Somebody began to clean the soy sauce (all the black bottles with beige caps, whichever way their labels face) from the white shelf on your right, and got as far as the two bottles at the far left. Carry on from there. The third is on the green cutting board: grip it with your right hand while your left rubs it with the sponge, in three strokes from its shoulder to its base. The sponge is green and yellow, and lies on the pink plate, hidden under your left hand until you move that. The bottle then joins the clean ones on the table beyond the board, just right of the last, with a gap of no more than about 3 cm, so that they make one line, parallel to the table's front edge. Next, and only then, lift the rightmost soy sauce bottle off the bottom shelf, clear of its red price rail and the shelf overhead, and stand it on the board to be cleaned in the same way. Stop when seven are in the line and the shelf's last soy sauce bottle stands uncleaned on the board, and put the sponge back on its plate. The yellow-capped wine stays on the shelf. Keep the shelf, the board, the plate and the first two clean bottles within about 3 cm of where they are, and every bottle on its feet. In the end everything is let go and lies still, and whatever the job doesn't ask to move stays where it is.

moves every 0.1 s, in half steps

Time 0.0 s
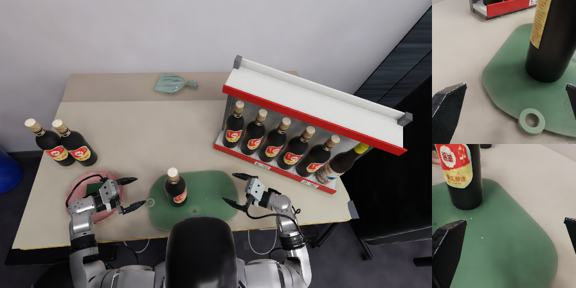C561 R522688315412524540539491592082e569684253 L452695312586525545547495412082e431681249

R460470492501490516500 L487504489491500518500
R423440482502480532500 L473508479482498537500
R395418475502472544500 L465510472475498551500
R391418471500472546500 L465508472475498551500
R389418468498470546500 L461508476477498551500e467430484
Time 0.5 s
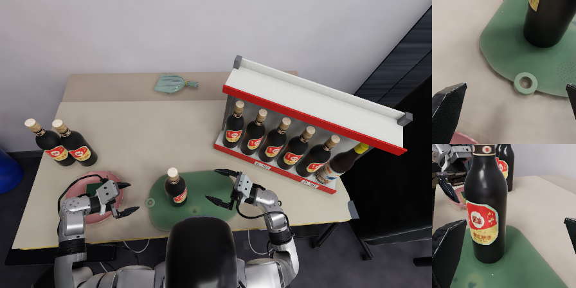C561 R504673312404498527527496596082e563688259 L446698307573556539549496413082e425673246

R390420466498470546500 L459508478479498551500e470426491
R429450476499480528500 L463508484480502549500
R469482486498490510500 L463508488480504545500
R490498494 L452510496480508549500
R492496494 L446510497479510551500
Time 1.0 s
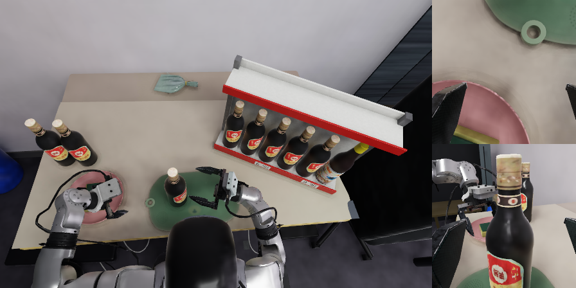C561 R494665310403484518518500598082e556691264 L437699305547584526545503411082e421660248

R494496494 L442512499479512553500
R494496494 L438516499479514553500
R494496494 L436516503479516553500
R494496494 L432516505479518555500e508484540
R494496494 L432516507479518555500e510488543
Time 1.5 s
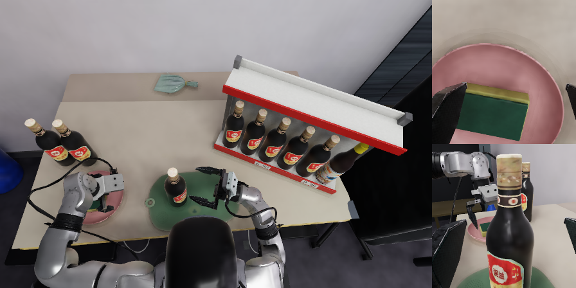C561 R494665309403484518518500598082e556691264 L427700308514598511529507404082e422655257

R494496494 L430518502477518555500
R496498496 L428516504477518555500
L429512508479520553500
L450504505486512537500
L470500500493504520500e503492510
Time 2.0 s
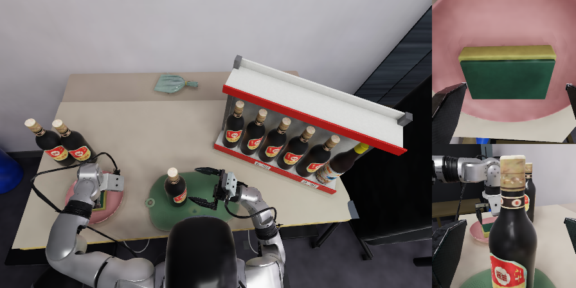C561 R493665309403483517517500599082e556691264 L415703309481598498513500401082e424656264

L486496499500498506500e500488502
L492496500
L496496502
L496494504
L496494504
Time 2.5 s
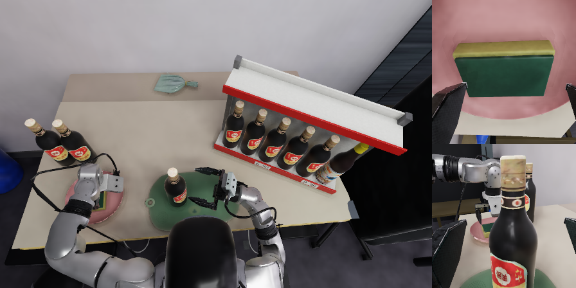C561 R493665309403483517517500599082e556691265 L415703309480598496513499401082e425655265

L496492504
L496492504
L496492504
L494492504
L494492504
L494492504
R472494507 L492492508506478498500
R443488513 L489490511510458495500
R431494515 L491492514514442493500
R433506517 L493492512514440491500
R445510513 L493492512514440491500e507490516
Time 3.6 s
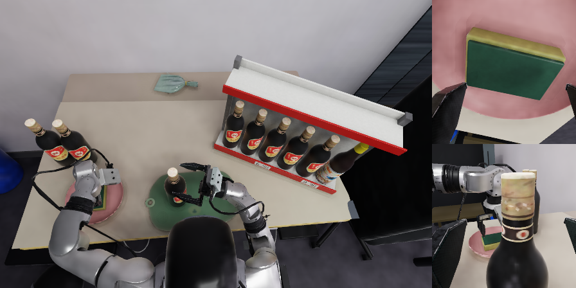C561 R481662311403481515515501599082e549691271 L413702311484599498543505410082e426656267

R455512512 L493492514514440491500e507486518
R476512507 L490496507512440491500
R490508505 L488502503510438491500
R498504502 L492498508512440491500
L493494512514440491500
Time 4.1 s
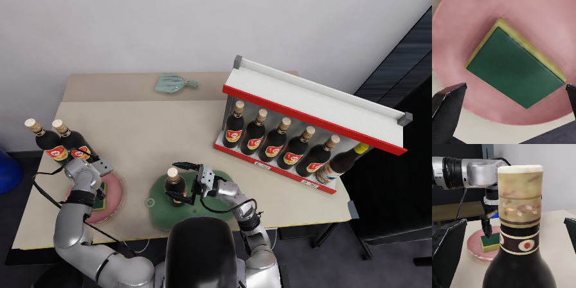C561 R477663312403483516516502599082e546691273 L412701312491600502578508438082e428655271

L491492514514440491500
L491492514514440491500
L491492514514440493500e515486523
L491492512512440493500e515486523
L492498506510442491500
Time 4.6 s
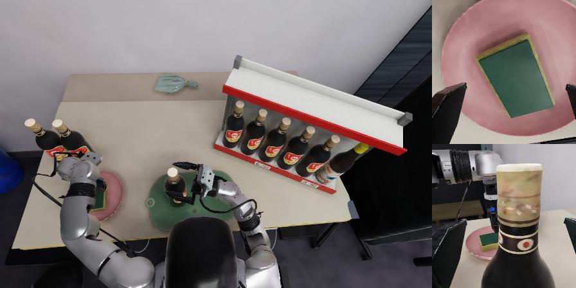C561 R477663312403483516516501599082e546691273 L411699316495599510596507474082e430653275

L488502501508440490500
L492496508512442491500
L493494512512442491500
L494496506506462494500
L496498500502480498500
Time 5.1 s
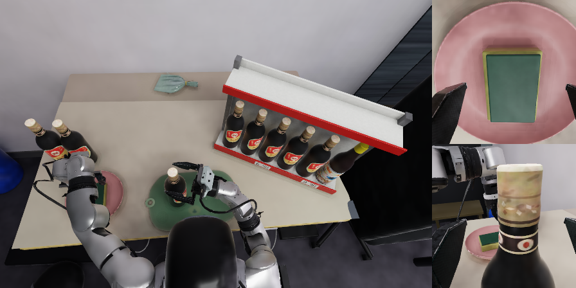C561 R477663312403483516516501599082e546691273 L409700317497599516599500516082e435653280

L494498496
hold
L496498500
L496498500
hold
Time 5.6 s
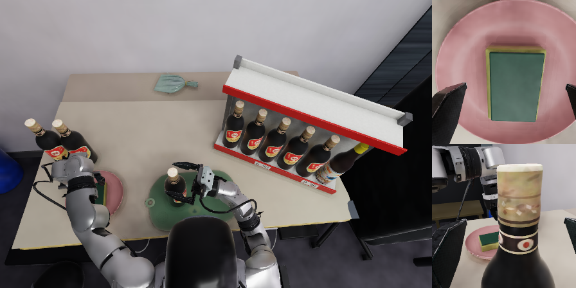C561 R477663312403483516516501599082e546691273 L408700316497599516598500519082e435653280

hold
hold
L500496502
hold
hold
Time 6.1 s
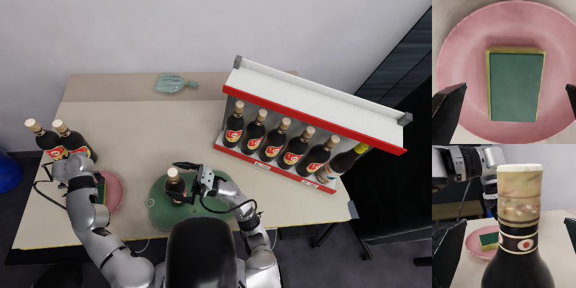C561 R477663312403483516516501599082e546691273 L408699317497599516598500518082e434653280

hold
R500500500500500500460 L505524482494502500500
R500500500500500500460 L510550466488502499500
R500500500500500500460 L514562467490502498500
R500500500500500500460 L513554479496500496500
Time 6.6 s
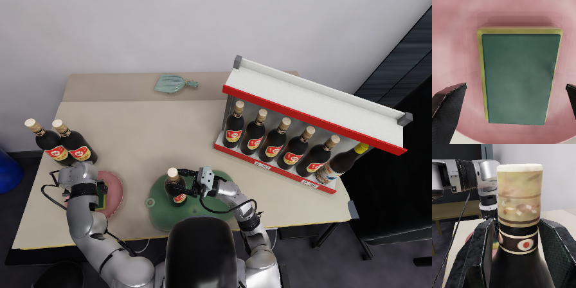C561 R477663312403483516517501599033e546691273 L409708311496600508599503517082e432658277

R500500500500500500465 L508544492
R500500500500498500472 L508538502
R500500500500500500472 L504522504
R500500500500500500472 L500510500
hold
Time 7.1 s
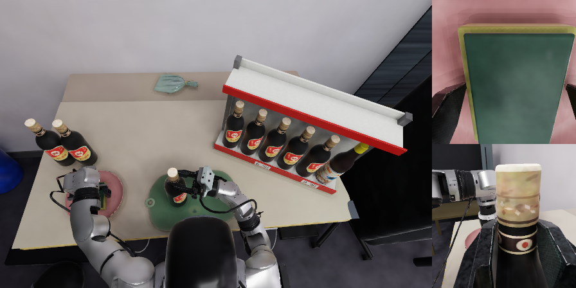C561 R477663312403483516517501599029e546691273 L410714310497600508599501517082e432662276

hold
hold
L500502498500500498460
L500502500500500500460
L500500500500500500460
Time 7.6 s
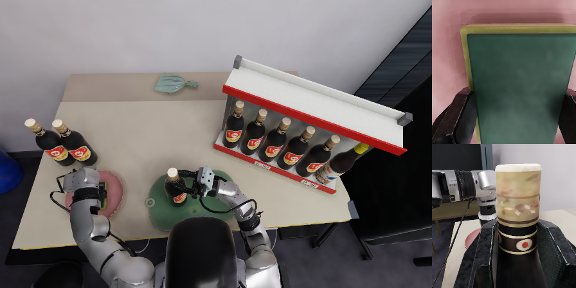C561 R477663312403483516517501599029e546691273 L410714310497600509599501517056e432662276

L500500498500500500460
L500500498500500500460
L500500498500500500460
hold
hold
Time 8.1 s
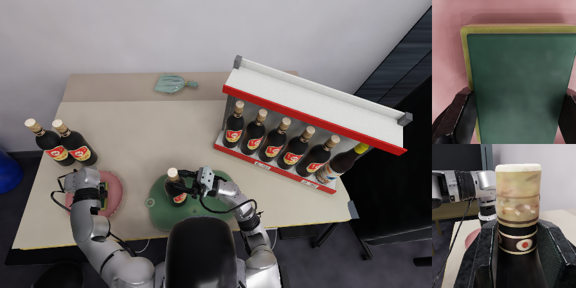C561 R477663312403483516517501599029e546691273 L411714310497600508599501516056e432662275

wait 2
L498468498500504500490
L498438496500510498490
L500442492502528498490
L509466488502542496490
L513482487504554496490
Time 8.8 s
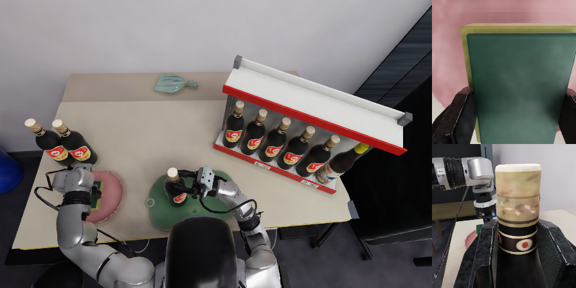C561 R477663312403483516517501599029e546691273 L409705308499599510600501500056e427657270

L514484491506558494490
L512486491508560494490
L514486495510562493490
L512486495510562493490
L512486497512562493490
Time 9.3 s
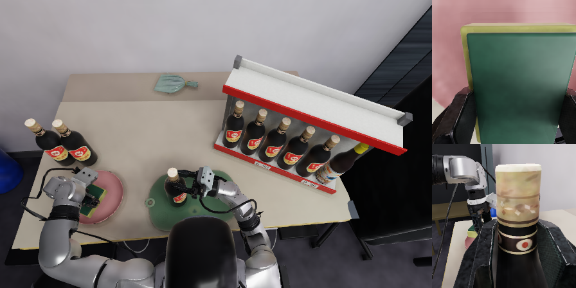C561 R477663312403483516517501599029e546691273 L410703304507599512590498456056e423653261

L510486497512562493490
L510486499510562495490
L510486501510562497490
L506486500508560498490
L502486504506560500490
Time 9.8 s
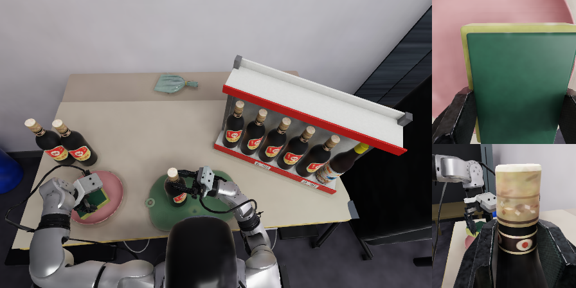C561 R477663312403483516517501599029e546691273 L413702303517598511560499420056e422651257

L500488506506560502490
L493494516501558510490
L495498522497558514490
L491508530495552518490
L483516527491546522490
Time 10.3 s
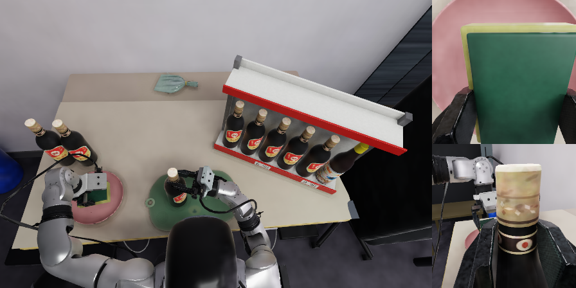C561 R477663312403483516517501599029e546691273 L414701309513599506520503402056e424654263

L475544517491532518490e523514553
L466566506493520514490e527518551
L468572494496508508490
L476564491496502504490
L482534491
